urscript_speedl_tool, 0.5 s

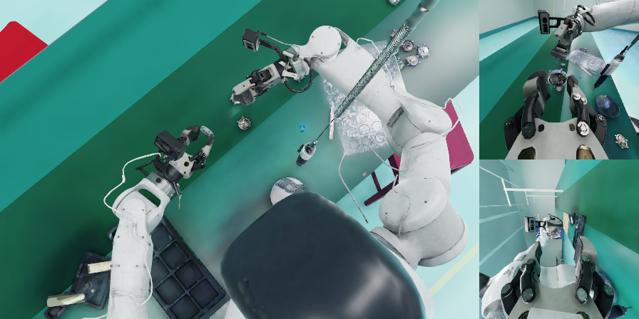R -6 1102 362, -89 12 -44, 8 99 12, 64. L -88 1103 254, 62 12 78, 79 -10 -61, 34. Camera 1335, 0 98 17, 100 0 0

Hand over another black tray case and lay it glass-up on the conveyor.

speedl(in_tool([-0.030, -0.036, 0.070, 0.18, 0.03, 0.11]), a=5) # right
rq_move(120) # right
speedl(in_tool([0.043, -0.002, 0.099, -0.17, 0.20, 0.18]), a=5) # left
rq_move(255) # left
